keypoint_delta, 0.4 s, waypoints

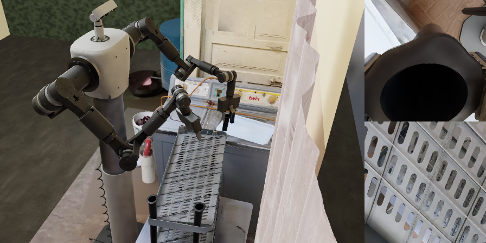R 59 1091 1499, 28 94 19, 55 1 -83, 79. L 273 1288 1923, -6 100 -7, -84 -9 -53, 47. Camera 1715, 0 56 83, 100 0 0

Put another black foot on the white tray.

R499504498496499504502500497 L520545598549507541474495496
